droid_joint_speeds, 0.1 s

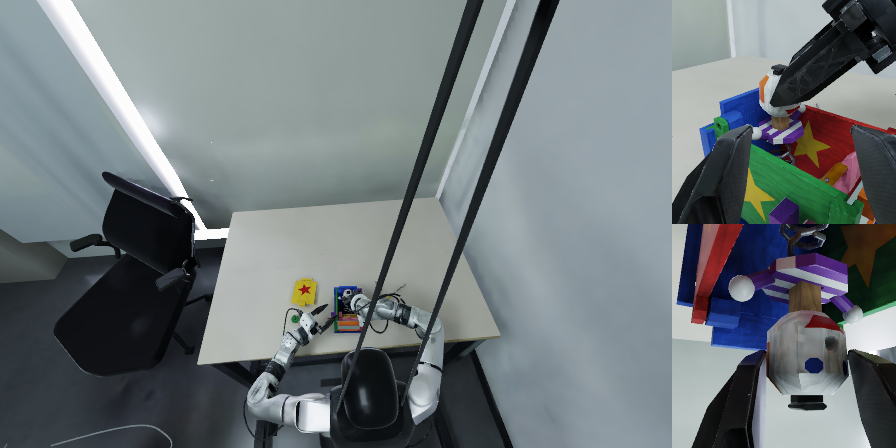R joints -91 -42 72 0 -58 -30 48, 373 5 142, 66 30 -69, -42 91 -1, 36. L joints -25 64 -40 -3 -63 -22 -28, 311 79 148, 56 -83 5, -83 -56 1, 48. Camera -77 75 1094, 65 -4 -76, -9 -100 -2

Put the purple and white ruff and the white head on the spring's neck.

[0.00, 0.00, 0.00, 0.00, 0.00, 0.00, 0.00, 0.60, 0.00, 0.00, 0.00, 0.00, 0.00, 0.00, 0.00, 0.43]
